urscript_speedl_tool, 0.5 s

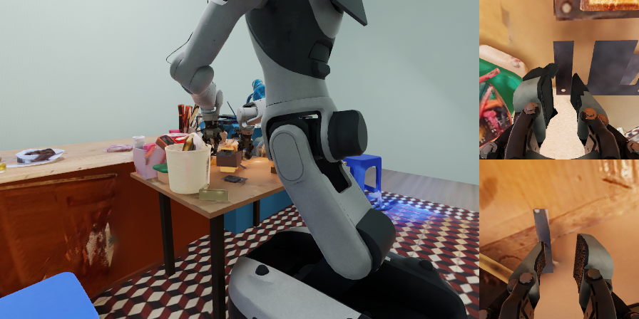R 24 311 1345, -8 97 21, 93 0 37, 30. L -128 234 1150, 1 100 7, 96 2 -29, 13. Camera 352, 0 23 97, 100 0 0

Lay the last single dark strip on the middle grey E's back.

speedl(in_tool([-0.017, 0.001, 0.013, -0.02, -0.03, 0.05]), a=5) # right
rq_move(190) # right
speedl(in_tool([0.000, 0.000, 0.000, 0.00, 0.00, 0.00]), a=5) # left
rq_move(255) # left
